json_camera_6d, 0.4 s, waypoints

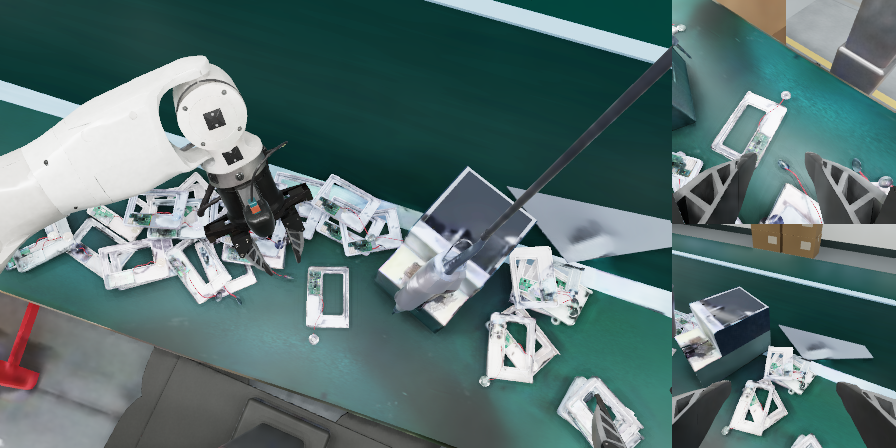R 321 193 575, -8 -63 77, 99 -11 1, 82. L -78 50 769, 26 77 58, -91 39 -11, 39. Camera 832, 0 -28 -96
{"right": {"position": [0.321, 0.193, 0.575], "rotation": [-0.077, -0.766, -0.638, 0.994, -0.108, 0.010], "gripper": 0.082}, "left": {"position": [-0.078, 0.050, 0.769], "rotation": [0.313, 0.506, -0.804, -0.913, 0.392, -0.109], "gripper": 0.039}}

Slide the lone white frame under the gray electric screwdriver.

{"right": {"position": [0.321, 0.193, 0.575], "rotation": [-0.077, -0.766, -0.638, 0.994, -0.108, 0.010], "gripper": 0.082}, "left": {"position": [-0.031, 0.082, 0.807], "rotation": [-0.008, 0.610, -0.793, -1.000, -0.018, -0.003], "gripper": 0.038}}
